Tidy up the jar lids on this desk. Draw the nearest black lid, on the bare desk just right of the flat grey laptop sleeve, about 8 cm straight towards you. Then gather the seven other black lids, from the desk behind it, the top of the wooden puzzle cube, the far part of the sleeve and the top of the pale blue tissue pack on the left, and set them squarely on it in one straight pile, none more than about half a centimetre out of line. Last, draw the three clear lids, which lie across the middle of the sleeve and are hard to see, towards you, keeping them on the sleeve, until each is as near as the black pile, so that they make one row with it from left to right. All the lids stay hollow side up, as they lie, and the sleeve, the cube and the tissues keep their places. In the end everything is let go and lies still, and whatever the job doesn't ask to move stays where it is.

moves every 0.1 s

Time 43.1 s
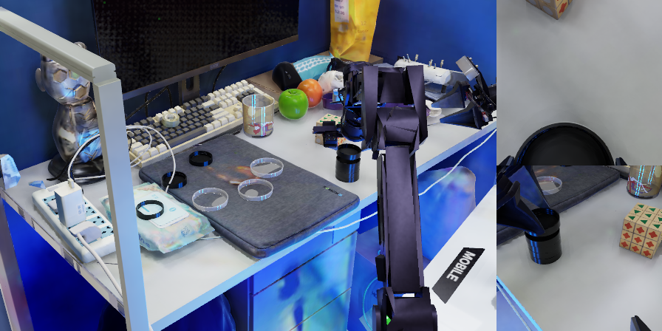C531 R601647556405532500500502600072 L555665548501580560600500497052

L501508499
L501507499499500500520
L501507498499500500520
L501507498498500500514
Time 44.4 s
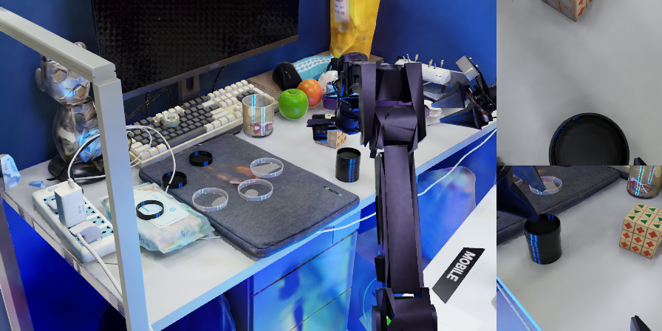C531 R601647556405532500500502600072 L549660546499581559600500501071

L459492489501492501500
L461495490501492500500
L462497491502492500500
L474496494502495500500
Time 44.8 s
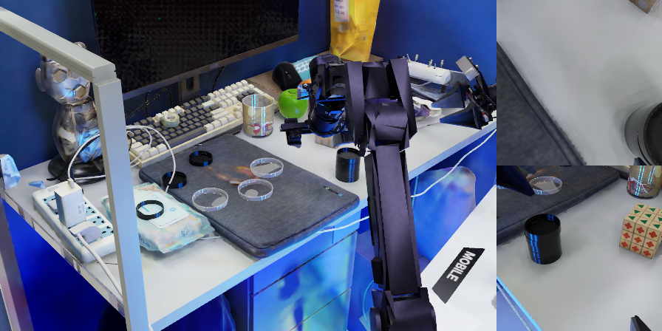C531 R601647556405532500500502600072 L534660541493581558599501511071

L474496495502495501500
L470496493502494501500
L462497491502492500500
L470496494502494500500
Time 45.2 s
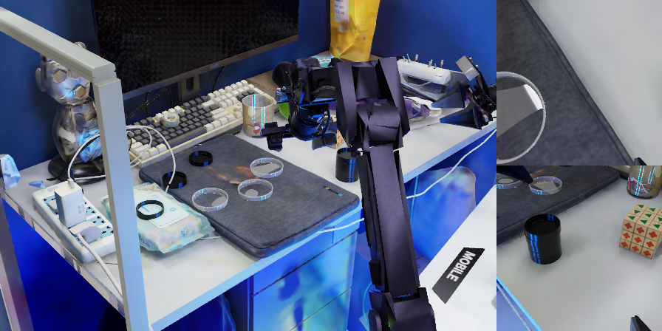C531 R601647556405532500500502600072 L522660538488581558598501520071

L473496494502494501500
L471497493502494501500
L463497491503493500500
L470496493502494500500
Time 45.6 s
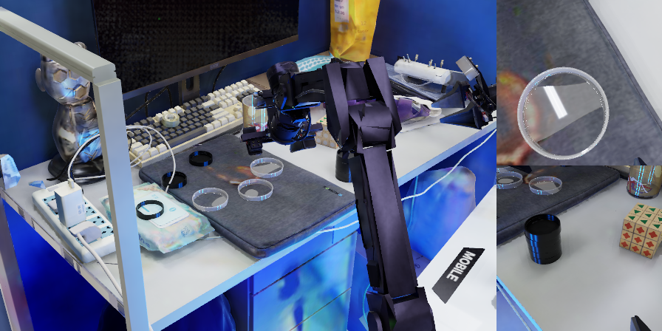C531 R601647556405532500500502600072 L510661535482580557596501528071

L473496494502494501500
L472496494502494501500
L463497491502493501500
L470498492502494500500
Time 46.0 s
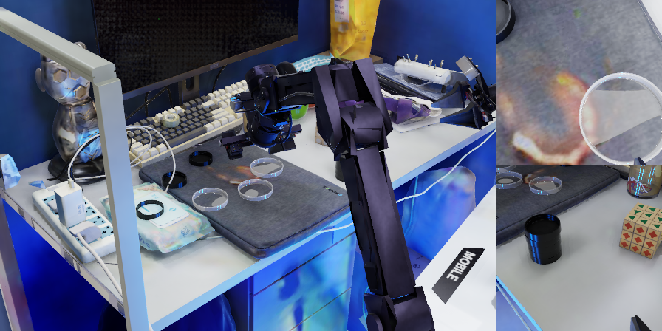C531 R601647556405532500500502600072 L499660532477579557593502536071

L472498494502495500500
L471499494502494500500
L463500492502493500500
L472501493501494501500
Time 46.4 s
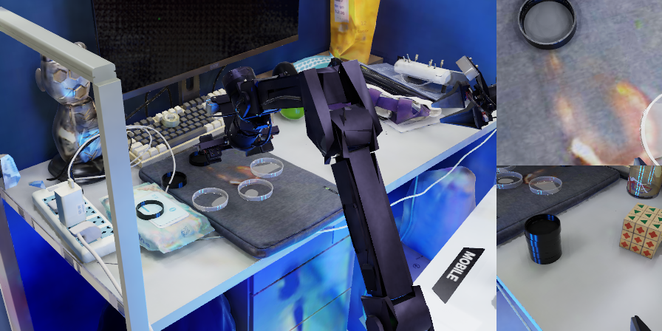C531 R601647556405532500500502600072 L487660528472578556590501543071

L473500494501495500500
L470500495501494500500
L464501491501493500500
L472502491500494500500
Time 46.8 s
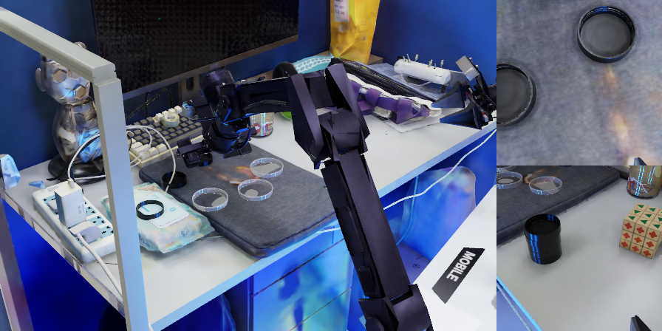C531 R601647556405532500500502600072 L476660526468577554587501550071

L478501493500495500500
L482501496501496500500
L482501495501496500500
L483501495501496500500
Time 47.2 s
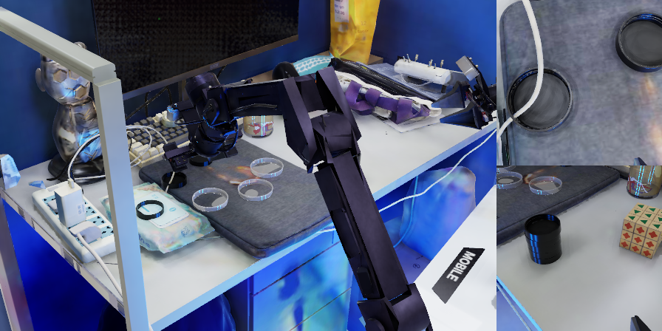C531 R601647556405532500500502600072 L469661524465577553584501554071

L486500497
L489500498
L491500498500498500500
L491500498
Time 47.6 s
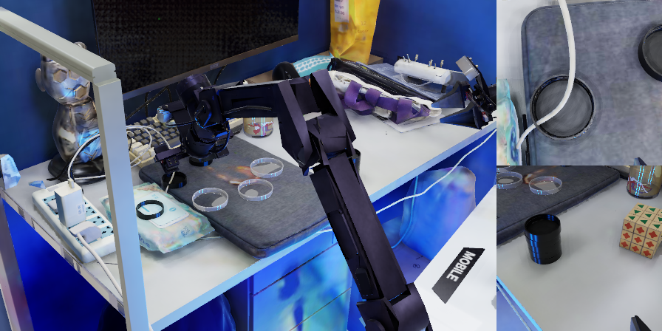C531 R601647556405532500500502600072 L465661523463577552583501556071

L491501497500498500500
L492501497
L494501498
L496500499
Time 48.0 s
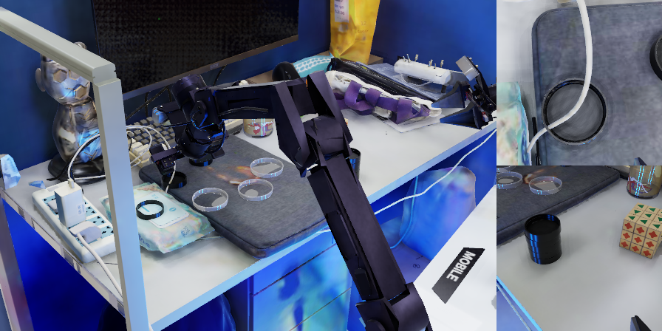C531 R601647556405532500500502600072 L463661522462577552582501558071

L498500499
hold
hold
L495507509500499500493
L491513518500499500493
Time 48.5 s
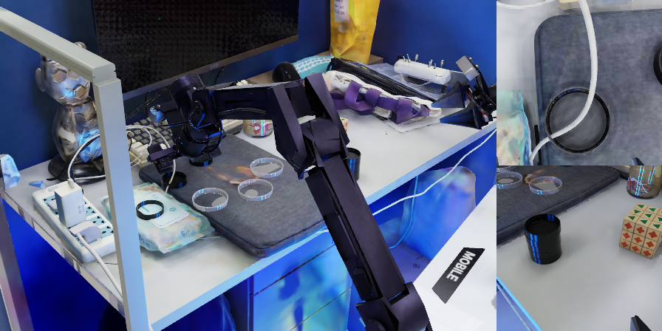C531 R601647556405532500500502600072 L461662524462576552582501558067

L491520520
L493521518
L495519512
L497519506
